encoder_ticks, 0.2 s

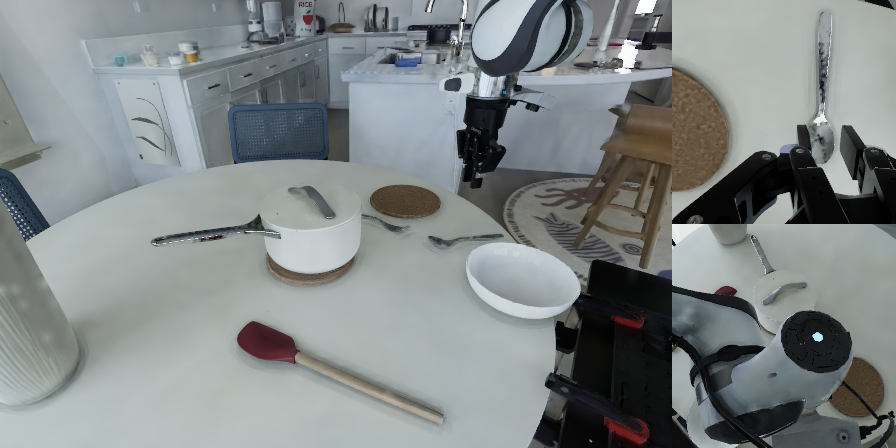R joints -15 5 -12 -139 2 144 -75, 438 -220 143, -1 0 -100, -73 69 0, 28. Camera 281 493 445, 50 -70 -51, -82 -57 -2
1879,2106,1916,467,2071,3690,1192,28

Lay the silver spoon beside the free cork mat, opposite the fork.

1879,2153,1924,440,2092,3764,1181,42
